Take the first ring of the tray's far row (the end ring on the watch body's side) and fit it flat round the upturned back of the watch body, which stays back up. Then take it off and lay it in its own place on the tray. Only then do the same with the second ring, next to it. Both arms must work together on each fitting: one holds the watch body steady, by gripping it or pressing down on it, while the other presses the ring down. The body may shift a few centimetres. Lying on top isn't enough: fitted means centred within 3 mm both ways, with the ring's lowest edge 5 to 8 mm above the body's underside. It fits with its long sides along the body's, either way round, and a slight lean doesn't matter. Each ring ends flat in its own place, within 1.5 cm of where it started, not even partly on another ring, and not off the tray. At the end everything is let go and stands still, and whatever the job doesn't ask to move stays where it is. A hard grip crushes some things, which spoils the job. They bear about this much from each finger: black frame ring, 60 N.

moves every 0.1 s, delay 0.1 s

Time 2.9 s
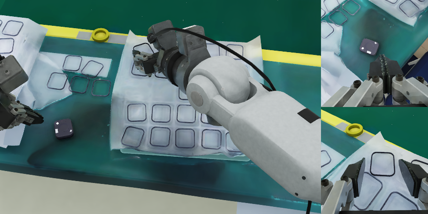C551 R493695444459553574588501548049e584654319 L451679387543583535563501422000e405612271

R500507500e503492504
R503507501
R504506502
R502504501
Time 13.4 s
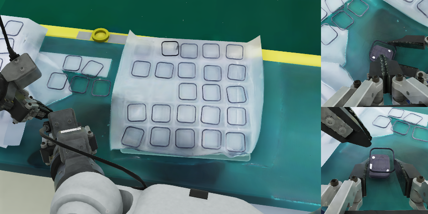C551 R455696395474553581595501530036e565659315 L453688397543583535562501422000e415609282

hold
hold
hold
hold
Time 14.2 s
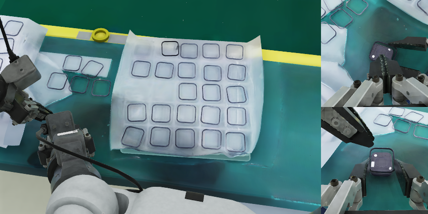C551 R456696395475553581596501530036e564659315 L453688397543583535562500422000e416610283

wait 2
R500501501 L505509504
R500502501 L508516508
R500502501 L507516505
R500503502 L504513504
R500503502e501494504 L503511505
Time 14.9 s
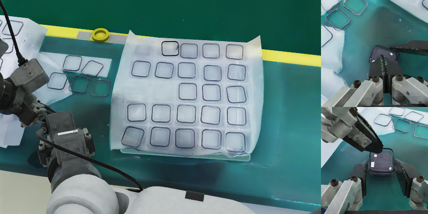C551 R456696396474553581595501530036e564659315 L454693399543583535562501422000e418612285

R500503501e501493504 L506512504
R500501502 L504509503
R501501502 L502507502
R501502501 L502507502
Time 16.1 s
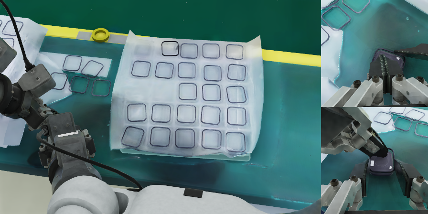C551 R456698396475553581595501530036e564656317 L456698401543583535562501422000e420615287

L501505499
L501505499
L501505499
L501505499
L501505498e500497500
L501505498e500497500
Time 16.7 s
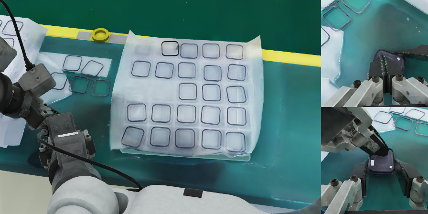C551 R456698396474553581595501530036e564655317 L456698402544583535562500422000e421615288

L501505498
L501505498
L501505498
R500502500 L501505498
R500503500 L501505498
R500504499 L501505498
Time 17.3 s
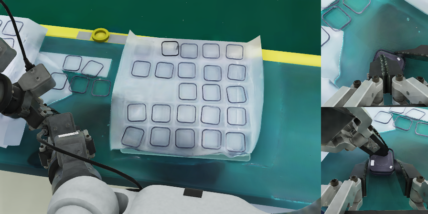C551 R456698396474553581596501530036e564656317 L456698402543583535562501422000e421614288

R500505498 L501505498
R500504498 L501505498
R500503498 L501505498
R500502499 L501505498
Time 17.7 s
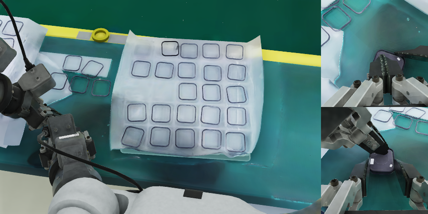C551 R456699396474553581596501530036e564656317 L456698402543583535562501422000e421614288

R500502499 L501505498
L501505498
L501505498
L501505498
L501505498
L501505498
L501505498
L501505498
L501505498
L501505498
L501505498
L501505498
R500501500 L501505498
R500502500 L501505498
R500502500 L501505498
L501505498
L501505498
L501505498
L501505498
L501505498
L501505498
L501505498
L501505498
L501505498
L501505498
L501505498
L501505498
L501505498
L501505498
R500500500 L501505498
R500498500 L501505498
R500497500 L501505498
R500495500 L501505498
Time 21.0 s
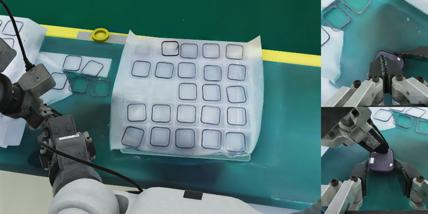C551 R456699396474553581596501530036e564656316 L456698402543583535562501422000e421614288

R500495500 L501503498
R500496500 L501501498
R500489501 L499495497
R500483502e504487507 L498489497
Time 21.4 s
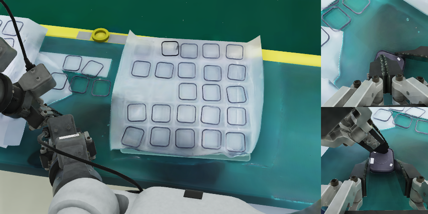C551 R456699395475554580595501530036e566655317 L457698401543583535562501422000e420613287

R507472512501498501490e513482510 L491473492
R515464521502496500490 L485461486
R530474538501497500490 L485458476
R536485548501497501490 L491464468
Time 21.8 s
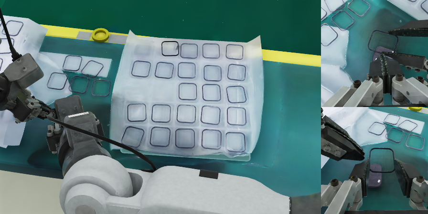C551 R460689402470554579594501535036e572649320 L451685396543583535563501422000e415607281

R546495555501498500490 L498478471
R548496557501498500490 L502488479
R546495556501498500490 L503496488
R547495557501498499490 L501499495e499490497
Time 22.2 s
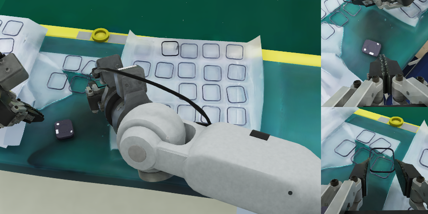C551 R476689423466554577592502539036e583644323 L451678388543583535562501422000e408602273

R545497553 Le502490500
R544499551501499499490e506492502
R531510536
R525518526500500500490
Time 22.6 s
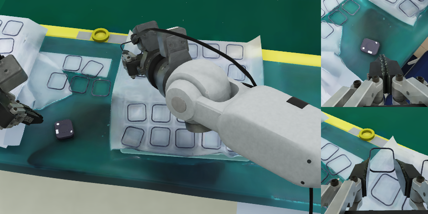C551 R491690442464553576591501542036e586641324 L451678387543583535562501422000e408600273

R510518512
R506515505
R501509502 Le503491501
R500507501 Le503490501
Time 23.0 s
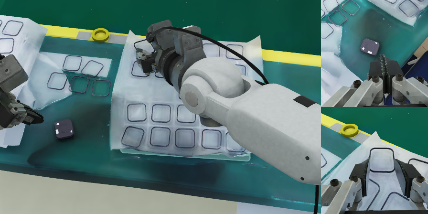C551 R493696445463554576590502543036e585642323 L452679387544583535562500422000e409599273

R500504501 L498500500
hold
hold
hold
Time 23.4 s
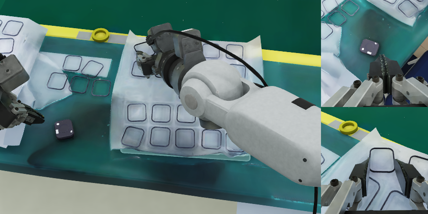C551 R493697445463554576590502543036e585643323 L451679387543584534562501422000e409598273

hold
hold
hold
hold
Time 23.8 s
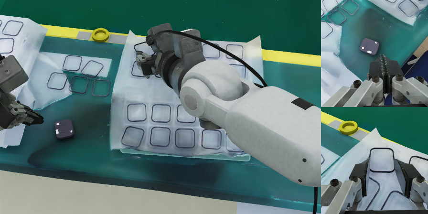C551 R493697445463554576590501543036e585643323 L451679387543583535562500422000e409597273

hold
R500498500500500500514
R500497500500500500507
R500495500
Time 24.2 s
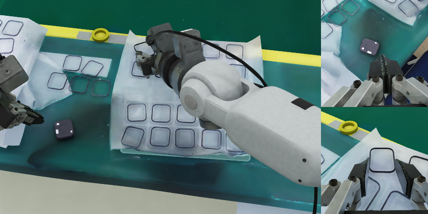C551 R493697445463554576590501543044e585643323 L451679387543583535562500422000e409597273

R501494501
R501491501
R501489501
R506488502501506500500
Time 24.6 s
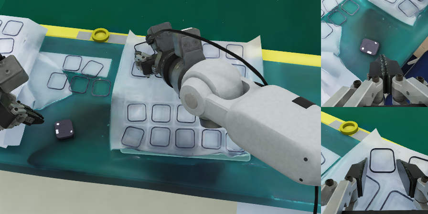C551 R493696445463554576590501543042e585643323 L451679387543583535562500422000e409597273

R511489502501512500500
R518493500500519501470
R525499498500524501470
R521502499500520501478
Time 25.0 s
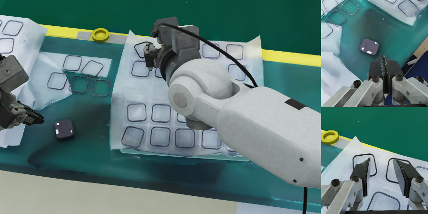C551 R503693447486553584599500517018e582644323 L451679387543583535562500422000e409597273

R514503499499515501494
R510502501499508501500
R503500501
R502500500
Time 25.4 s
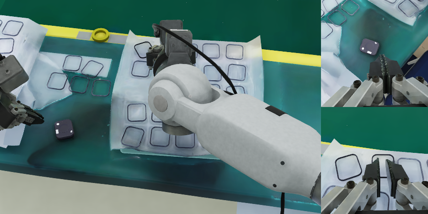C551 R506693447495553584600501505012e577645322 L451679387543583535562500422000e409597273

R502500500
R502500500
hold
hold
hold
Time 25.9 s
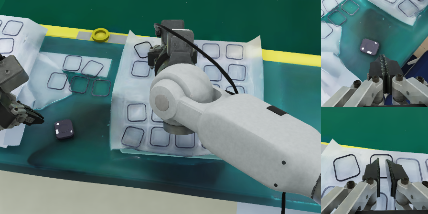C551 R506693447496554584600501505012e577646322 L451679387543583535562500422000e409597273

hold
R500503505
R500505509
R501506509
R502505507
R501504505
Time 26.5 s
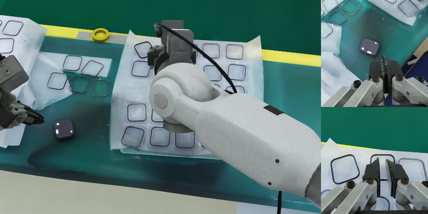C551 R506696449495554584600502505012e575646322 L451679387543583535562500422000e409597273

R500504502
hold
hold
R497500500
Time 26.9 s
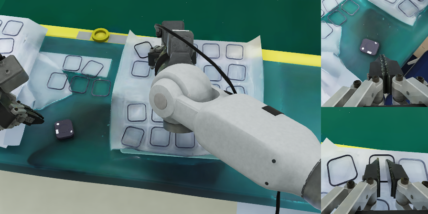C551 R506697450496554584600501504012e574646322 L451679387543583535562500422000e409597273

R494500500
R493500501
R493499501
R497499501
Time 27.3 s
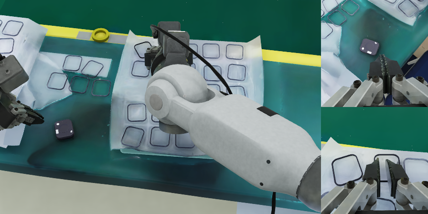C551 R504697450496554584600501504012e572646322 L451679387543583535562500422000e409597273

R499500500
R500498500
R500496500
R500494500
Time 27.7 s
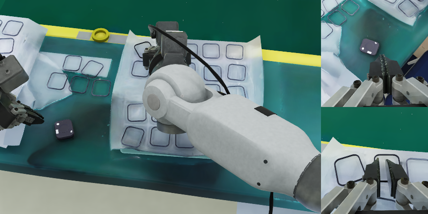C551 R504697450496554584600501505012e572646322 L451679387543583535562500422000e409597273

R500491501
R501491497501500500540
R501493494501500500540
R501496492500500500532e511496502
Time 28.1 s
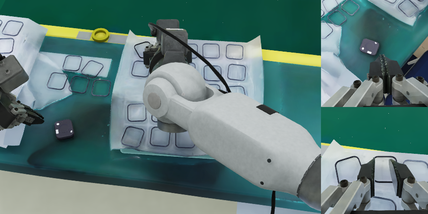C551 R505695449496553585600501504042e574645322 L451679387543583535562500422000e409597273

R499499492500499500513e510496501
R500496494
R501495494
R500497494
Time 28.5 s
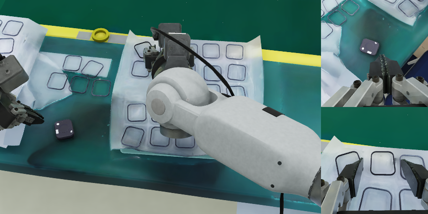C551 R505694446496553585600501505054e577645323 L451679387543583535562500422000e409597273

R500499496
hold
hold
hold
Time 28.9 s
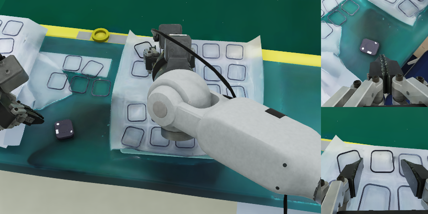C551 R505694445495553585600501505054e578645323 L451679387543583535562500422000e409597273

hold
R500502503500500500488
R500504505500499500488
R501505505500499500491
R502505504
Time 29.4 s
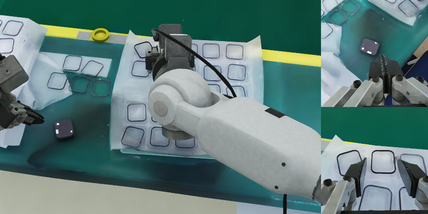C551 R505695446494553584600501506043e578645323 L451679387543583535562500422000e409597273

R500505502
R499506500
R499506500
R500504500
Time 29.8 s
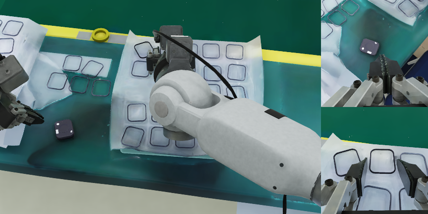C551 R505697446494553584600501506043e577645322 L451679387543583535562500422000e409597273

hold
hold
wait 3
R500501500500500500485
R500501500500500500485
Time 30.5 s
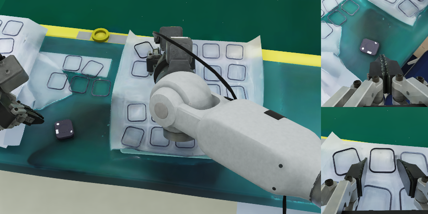C551 R505697447494553585600501506039e577646322 L451679387543583535562500422000e409597273

R501501500499500500489
R501501500499500500493
R501501500500500500493
R501501500500500500493
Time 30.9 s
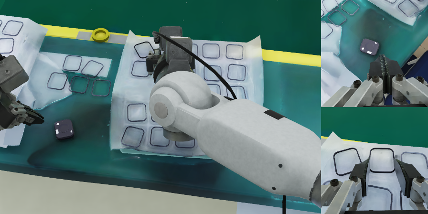C551 R505697447494553585600501506036e577645322 L451679387543583535562500422000e409597273

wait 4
R500494499
R499488498
R488477489500498500490
R476466481501495501490
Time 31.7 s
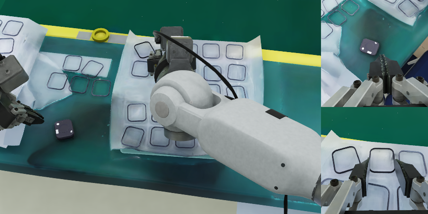C551 R506696444495555584600499506036e579645323 L451679387543583535562500422000e409597273

R457471467502493502490
R448483457502494502490 Le502493500
R442494450500493501490 Le503492500
R442497449500492501490 L498501500
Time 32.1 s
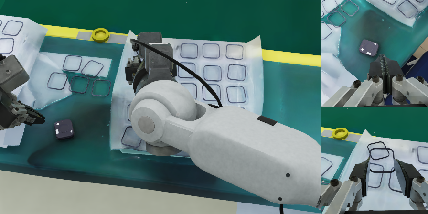C551 R489689429488554583599500514036e579646322 L451679387543583534562500422000e410596274

R445495451501493501490
R446496450501494501490
R446496450501493501490 L496500507
R448497452501493501490 L492500514
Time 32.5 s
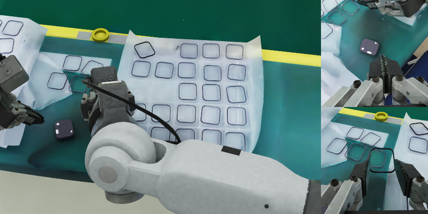C551 R470689408481554582598500522036e572649321 L451679388543583534562500421000e411597276

R458505462500494501490e480513493 L496513523
R466513469500495501490e483514492 L501527527
R481516482 L508529519
R489513490501498500490 L507521511
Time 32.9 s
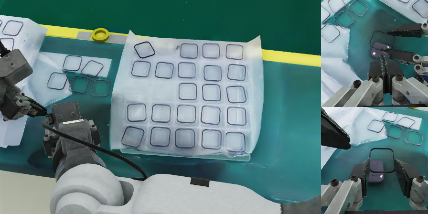C551 R457694395475554580596501529036e566653318 L452686396543584534562500421000e416601282

R496505498 L503508506
L501502502
R499496502
R499496502 L499499501
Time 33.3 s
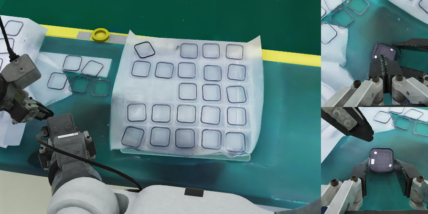C551 R456697394475554580596500530036e565654317 L452689397543584534562500422000e418603284

R499495501
R499496501
R499497501
R499497501
R499498500
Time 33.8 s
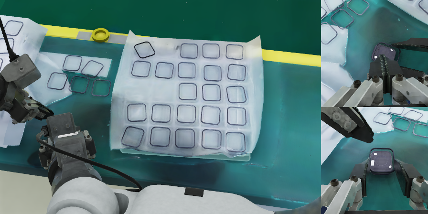C551 R456696394475554581596501529036e565654317 L452689397543583534562500422000e418603284

hold
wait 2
R500501501 L505508503
R500502502 L509515506
R500502502 L510515503
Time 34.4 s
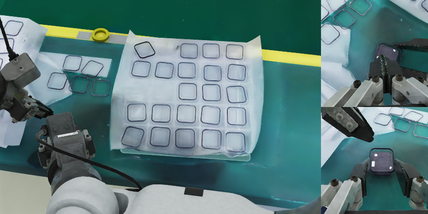C551 R456696395474553581595501530036e565654317 L453691399543583535562501422000e419604285

R500503502 L508513502
R500503502 L506511503
R501504502 L507512502
R501504501 L506509501
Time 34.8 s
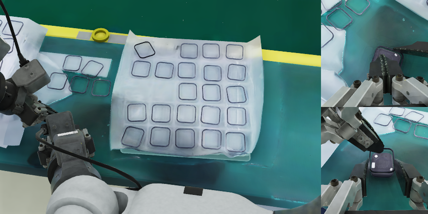C551 R456696396474553581596501530036e565654318 L456695400543583535562501422000e421607287

R501504500e500495503 L504507502
R500504499e500494503 L503507501
L503506500
R501502501 L503506500
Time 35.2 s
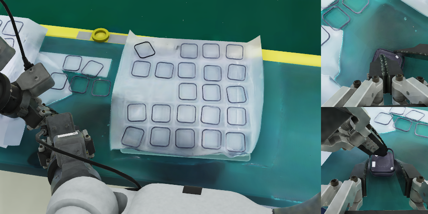C551 R456697395474553581596501530036e565653318 L456698400543583535562501422000e422608288

R501503501 L503507501
R501503500 L503506500
R501503500 L502504500
R500503499 L502504499
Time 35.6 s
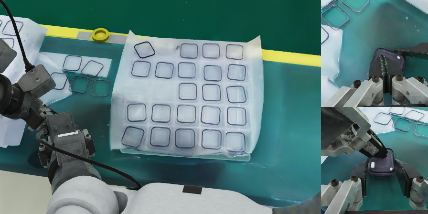C551 R456697396475553581596501530036e565653318 L456698401543583535562501422000e422609289

R500502500 L502504498
R501502500 L503504498
R500502499 L502503498
R500502499 L502503498
L502503498
L502503498
L502503498
L502503498
R500502500 L502503498
R500503500 L502503498
R501504500 L502503498
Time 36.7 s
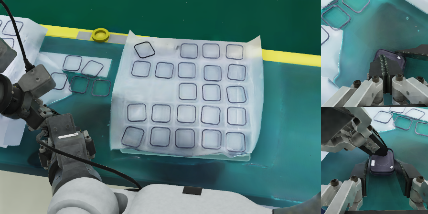C551 R456699395475553581596501530036e565653318 L456698401543583535562501422000e422609289

R501504500 L502503498
R500502500 L502503498
L502503498
L502503498
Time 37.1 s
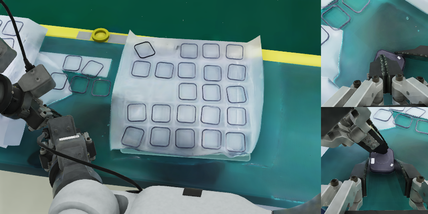C551 R456699395475553581596501530035e565653318 L456698401543583535562501422000e422609289

L502503498
L502503498
L502503498
L502503498
L502503498
L502503498
L502503498
L502503498
L502503498
L502503498
L502503498
R501501500 L502503498
L502503498
R500502500 L502503498
L502503498
L502503498
L502503498
L502503498
L502503498
L502503498
L502503498
L502503498
L502503498
L502503498
L502503498
L502503498
L502503498
L502503498
L502503498
R501500500 L502503498
R501498500 L502503498
R500497500 L502503498
R500495500 L502503498
R500495500 L502501498
R500495500 L502499498
R501488501 L501493498
R501481502 L499487497
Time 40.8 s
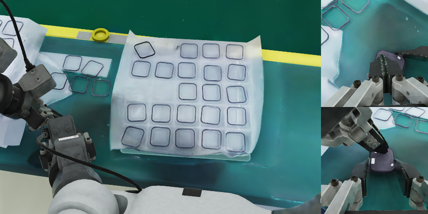C551 R456699395475554580596500530035e565652318 L457698401543583535562501422000e421608288

R511470513501503501490 L491471492
R521464523501505501490 L484460487
R537474539501506501490 L483457479
R547486549501506501490 L487463470
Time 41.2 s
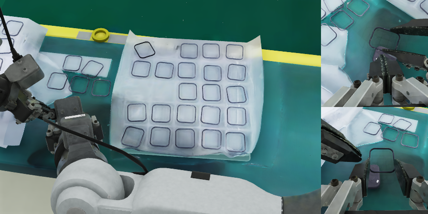C551 R463689403478554581597501525035e569649320 L452685396543583535563501422000e417602282

R556496554500507500490 L493476473
R555495554501507500490 L498485481
R554494553501507500490 L501494489
R555495553501507500490 L500497496
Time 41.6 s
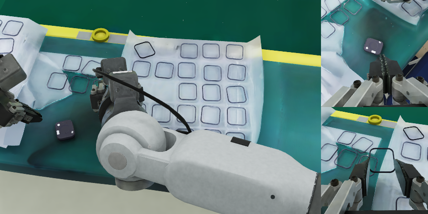C551 R483690423485554583598501517035e577646322 L450679388543583535562500422000e411596275

R554495553501507501490
R552496551501507500490
R541505539501506500490
R529513528501505500490
